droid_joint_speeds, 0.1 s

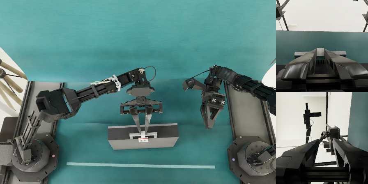R joints -58 8 28 52 118 -53, 95 -240 240, -96 23 -16, 17 1 -99, 24. L joints 30 37 -26 -68 112 110, 66 -2 247, -96 -6 -27, -6 100 -1, 13. Camera -147 -4 1031, 42 3 -91, 2 -100 -2

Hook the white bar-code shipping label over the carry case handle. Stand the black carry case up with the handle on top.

[0.00, 0.00, 0.00, 0.00, 0.00, 0.00, 0.60, 0.00, 0.00, -0.01, 0.01, 0.01, 0.00, 1.00]
